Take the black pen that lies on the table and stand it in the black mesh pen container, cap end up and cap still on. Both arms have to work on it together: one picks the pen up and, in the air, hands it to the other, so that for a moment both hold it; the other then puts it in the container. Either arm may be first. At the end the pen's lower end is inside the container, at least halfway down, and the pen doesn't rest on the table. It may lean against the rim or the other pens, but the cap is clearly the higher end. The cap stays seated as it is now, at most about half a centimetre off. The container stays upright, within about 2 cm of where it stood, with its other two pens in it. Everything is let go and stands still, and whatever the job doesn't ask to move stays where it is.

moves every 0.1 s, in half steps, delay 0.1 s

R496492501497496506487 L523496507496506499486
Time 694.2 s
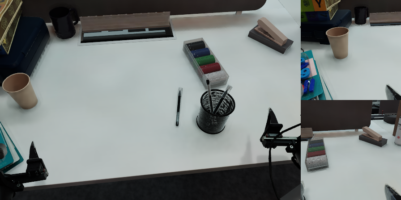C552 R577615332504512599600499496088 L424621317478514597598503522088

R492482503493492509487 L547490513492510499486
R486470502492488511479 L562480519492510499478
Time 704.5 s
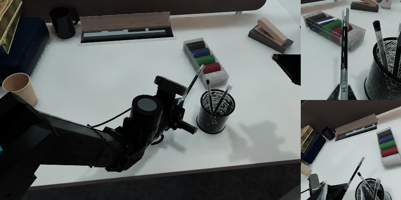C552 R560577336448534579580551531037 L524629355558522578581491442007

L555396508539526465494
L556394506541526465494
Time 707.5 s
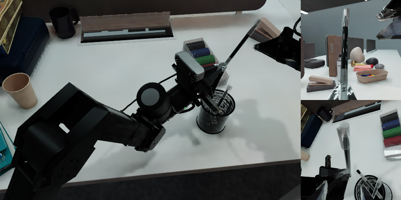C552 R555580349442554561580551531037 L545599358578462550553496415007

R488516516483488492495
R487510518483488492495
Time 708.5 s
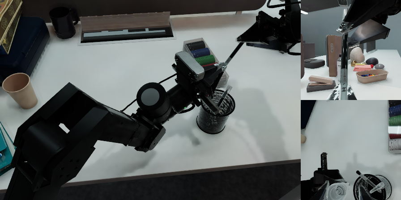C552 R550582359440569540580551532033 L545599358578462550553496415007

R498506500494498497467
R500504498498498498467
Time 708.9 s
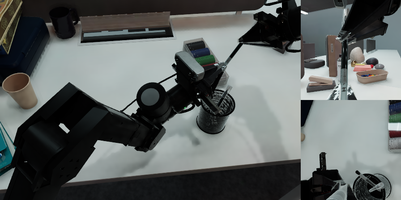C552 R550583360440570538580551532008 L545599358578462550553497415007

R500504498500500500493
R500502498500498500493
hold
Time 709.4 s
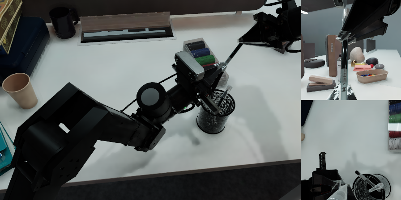C552 R550583360440570538580551532008 L545599358578462550553496415007

R498502498
hold
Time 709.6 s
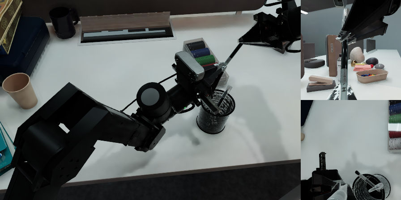C552 R550583360440570538580550533008 L545599358578462550553496415007

hold
L498500500500500500524
L500498500500500500524
L500500500500500500517
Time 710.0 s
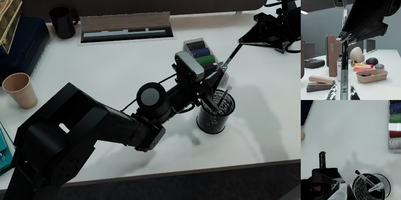C552 R550583359440570537580551533008 L545599358578462550552497415020

hold
hold
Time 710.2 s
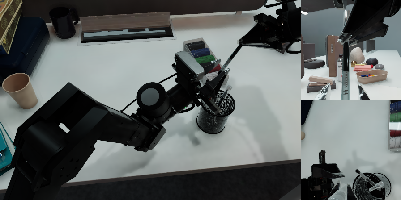C552 R550583359440571537580551533008 L545599358578462550552497415029

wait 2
R499502496503504494493 L475506488500500502510
R497504490505504491493 L450512479500500502510
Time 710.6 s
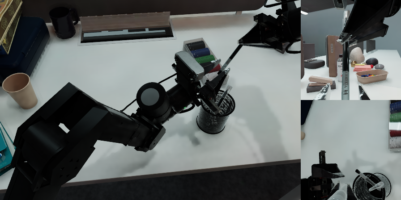C552 R550584359440571537580551533008 L544600357578462550552497415032

R497508477510506483493 L432498480498492502506
R498510471515508478493 L427484486496486501500
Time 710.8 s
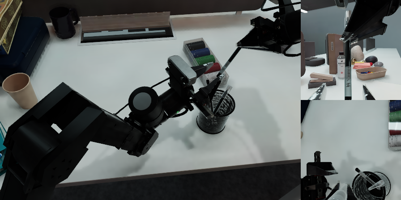C552 R549585357442572539581548533008 L539601355578464550553496415039

R497508475515508478493 L437478489496484501500
R499508478515510478493 L438476497493480503500
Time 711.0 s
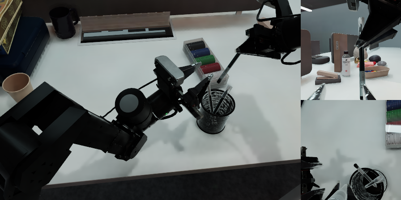C552 R547586354447574542585541534008 L532598354576464554556495418039

R498512473516512476493 L435474503489474507500
R500512474515510478493 L441476506489474507500
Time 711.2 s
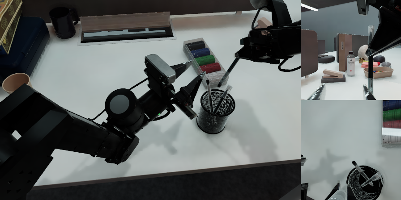C552 R546587350453575546588533534008 L526595353573466559561494421039

R501508478515510482493 L447484507489476508500
R503508482512510484493 L452492507489478508500
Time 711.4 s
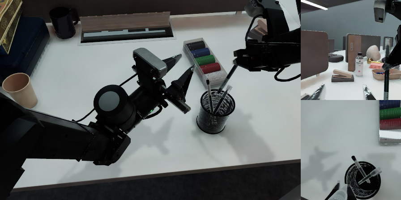C552 R545589347459576550590526534008 L521591353568468566567493426039

R502506484512510484493 L456492508491480509500
R503504490510508485493 L465496505491484507500
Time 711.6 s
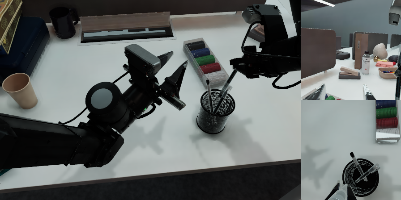C552 R544590344464576553592521533008 L516589353564471571572492431039

R505502493510508489493 L471500504493488507500
R505502493509508491493 L477504503493488507500
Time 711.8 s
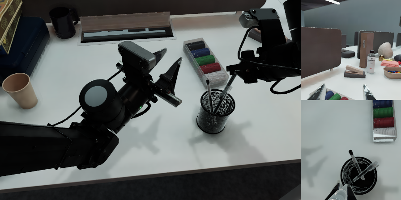C552 R544591343467576555593516533008 L513587354562473574575491435039

R505500495509508491493 L481506503493488505500
R503500496507506491493 L483506504493488505500
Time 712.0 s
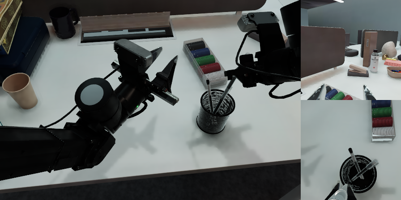C552 R543591341469576557594513532008 L511586354559475577577491437039

R505500497507506491493 L484506502495488505500
R505500495507506491493 L486506502495490505500
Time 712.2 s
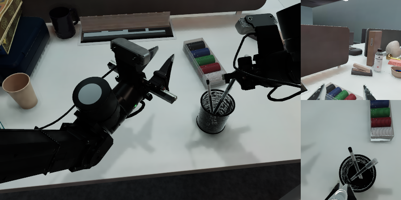C552 R543592340471576558594511532008 L509586354556476579580491440039

R505500495509508491493 L486506502493490505500
R504500499507506493493 L490506501495492505500
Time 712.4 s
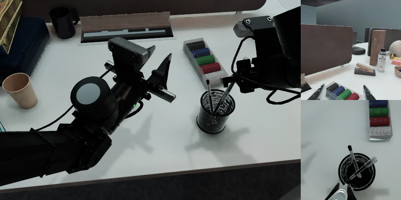C552 R542592339474576560594508532008 L507585354554478581582491443039

R508496503505506497493 L496510501497496504500
R507496505504506499493 L502512502
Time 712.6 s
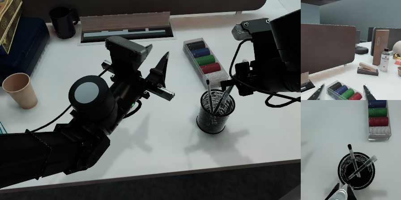C552 R542593339475576561595506531008 L506585354552479583583491445039

R507496505504504499493 L502510500
R507496505 L502512502
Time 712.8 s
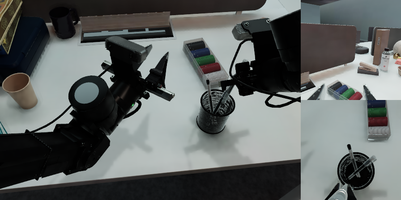C552 R542593339475575561595506531008 L506585354552479583583491445039

R505496505 L502510502
R503496505 L502510502
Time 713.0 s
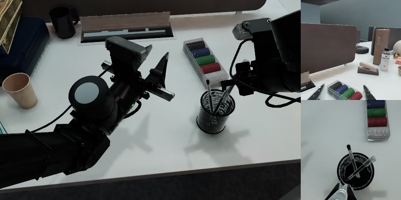C552 R543593339476575561595506530008 L506585354552479583583491445039

R504498503 L500506500
hold
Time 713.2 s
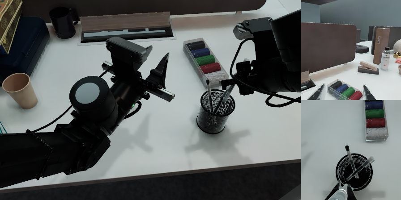C552 R543592339477575562595505530008 L506586354552479583583491445039

hold
hold
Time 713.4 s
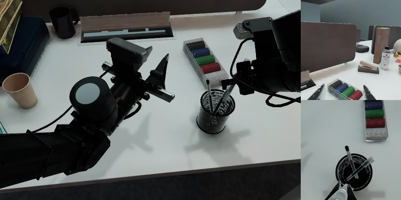C552 R543592339477575562595505530008 L506586354552480583583491445039

hold
R494504513498500500493
R490508529
R484516538496500501493
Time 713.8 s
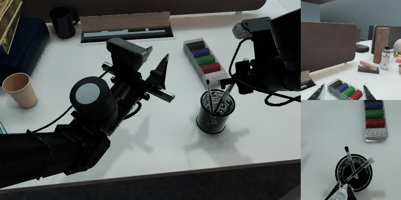C552 R543593341477575562596505529008 L506586354552480583583491445039

R482520538493498503493
R484528530493498503493
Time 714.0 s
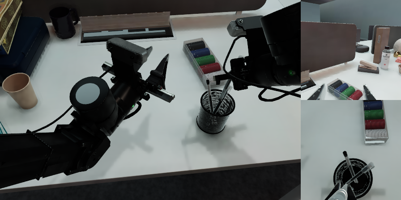C552 R542595345478576561596505528008 L506586354552480583583491445039

R484534524
R486552512
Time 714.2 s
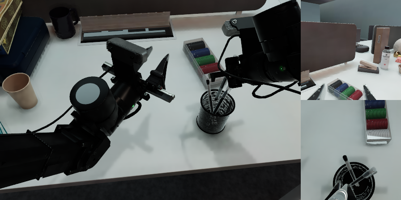C552 R540599348478577559596506528008 L506586354552480583583491445039

R487570504
R490554501
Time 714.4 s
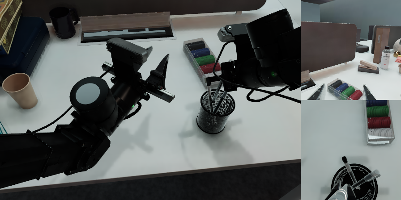C552 R540604348478578559596506528008 L506586354552480583583491445039

R488546502
R488546502
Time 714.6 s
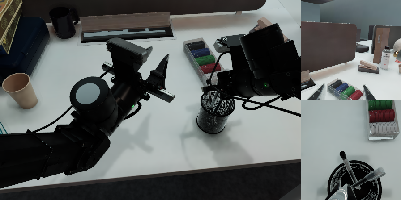C552 R539609348478578559596506528008 L506586354552480583583491445039

R490548501
R494532501
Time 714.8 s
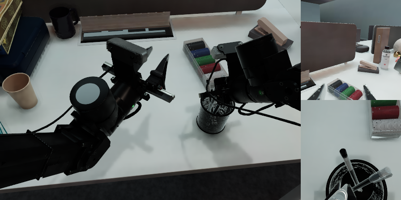C552 R539614348477578558596506529008 L506586354552480583583491445039

R494524501
R494524501
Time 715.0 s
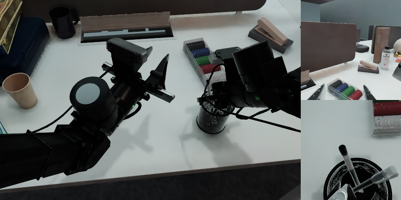C552 R538617348477578559595506529008 L506586354552480583583491445039

R496524501
R498518502
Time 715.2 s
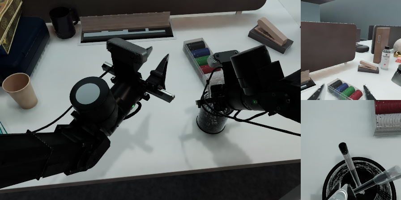C552 R538620348477577559595506529008 L506586354552480583583491445039

R498516500
R498518500
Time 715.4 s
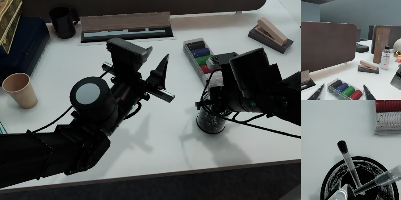C552 R538621348477577559595507529008 L506586354552480583583491445039

R498518500
R496516499
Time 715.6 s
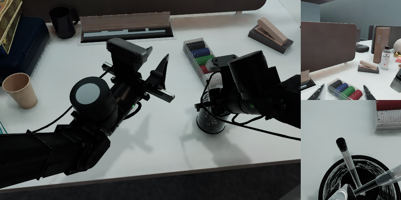C552 R538623348477577559595507529008 L506586354552480583583491445039

R496510499
R498506500
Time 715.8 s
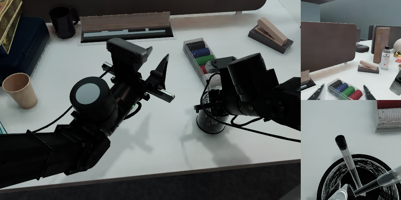C552 R537624348477577559595507529008 L506586354552480583583491445039

hold
hold
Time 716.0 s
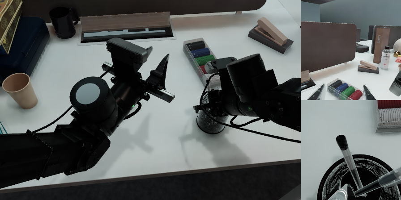C552 R537624348476577559595507529008 L506586354552480583583491445039

hold
R500502500498500500514
R500502500498500500510
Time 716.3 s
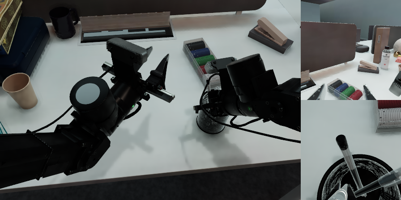C552 R537624348477577559595507529009 L506586354552480583583491445039

R500500500498500500507
hold
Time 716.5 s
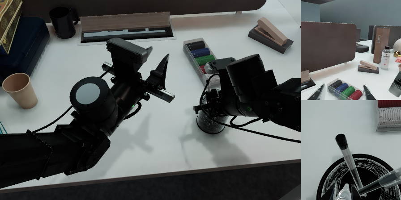C552 R537625348477578559595507529017 L506586354552480583583491445039

hold
hold
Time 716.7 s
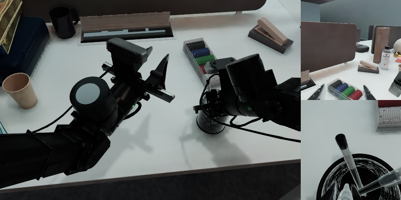C552 R537625348477578559595507529017 L506586354552480583583491445039

R503486492
R506474485
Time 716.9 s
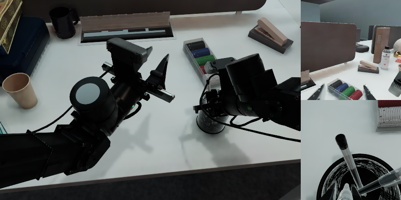C552 R537624348477578558595506529017 L506586354552480583583491445039

R510444471500498500507
R515424464500498500507
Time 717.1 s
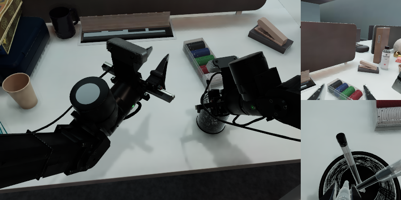C552 R538621346477578558595507529018 L506586354552480583583491445039

R516414462500500500514
R517416464498500500511
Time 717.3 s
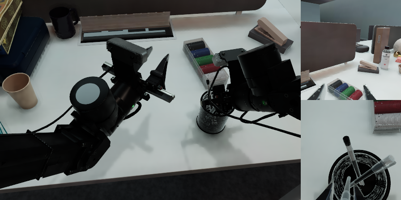C552 R539612343476577559595507530025 L506586354552480583583491445039

R514430474496500497507
R510442483
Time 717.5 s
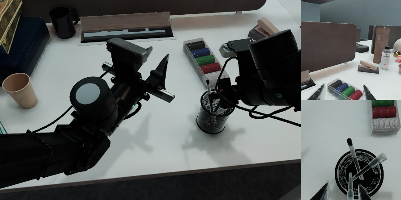C552 R540604341475577559595508530032 L506586354552480583583491445039

R505472491
R505492495
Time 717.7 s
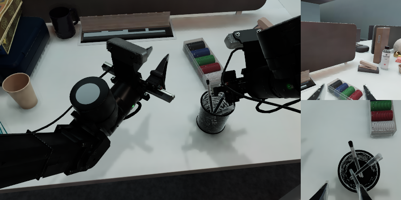C552 R541598340475577559595508530033 L506586354552480583583491445039

R503504496
hold
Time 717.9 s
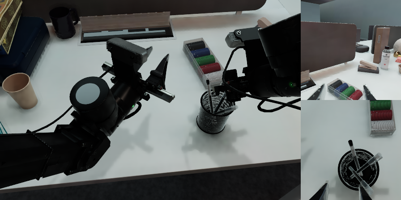C552 R541598339476578558595507530033 L506586354552480583583491445039

hold
hold
hold
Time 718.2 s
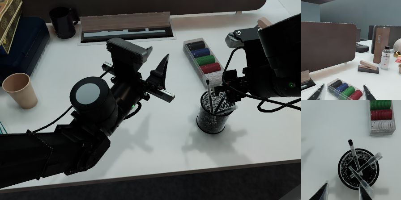C552 R541598339476578558595507530033 L506586354552480583583491445039

hold
hold
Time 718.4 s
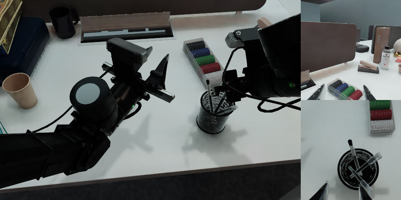C552 R541598339476578558595507530033 L506586354552480583583491445039

hold
hold
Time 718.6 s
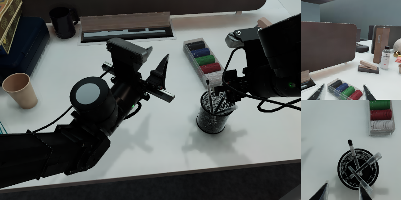C552 R541598339476578558595507530033 L506586354552480583583491445039

hold
hold
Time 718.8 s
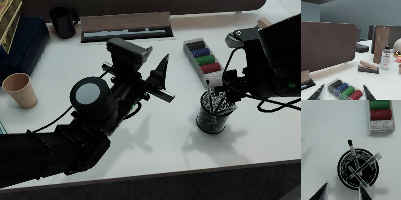C552 R541598339476578558595507530033 L506586354552480583583491445039

hold
hold
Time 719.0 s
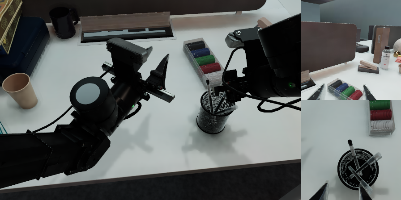C552 R541598339476578558595507530033 L506586354552480583583491445039

hold
hold
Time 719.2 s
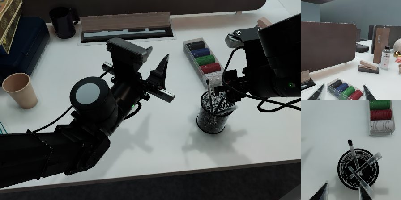C552 R541598339476578558595507530033 L506586354552480583583491445039

hold
hold
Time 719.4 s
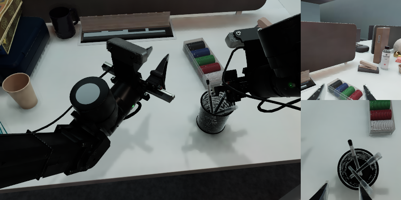C552 R541598339476578558595507530033 L506586354552480583583491445039

done
